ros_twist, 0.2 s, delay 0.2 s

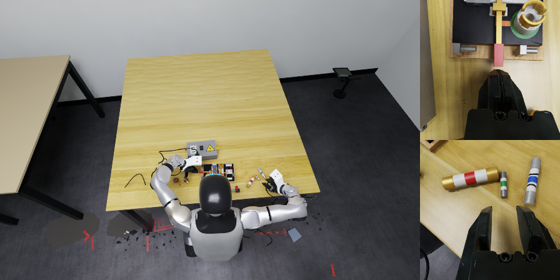R 238 -280 38, 58 51 -63, 65 -76 -1, 25. L 315 92 32, -1 -56 -83, -100 2 0, 0. Camera -199 20 1181, 53 -1 -85, -3 -100 -1

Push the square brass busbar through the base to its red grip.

right_twist: {linear: {x: 0.000, y: 0.000, z: 0.000}, angular: {x: 0.00, y: 0.00, z: 0.00}}
right_gripper: {position: 0.026}
left_twist: {linear: {x: -0.002, y: -0.037, z: -0.001}, angular: {x: 0.00, y: 0.00, z: 0.00}}
left_gripper: {position: 0.000}
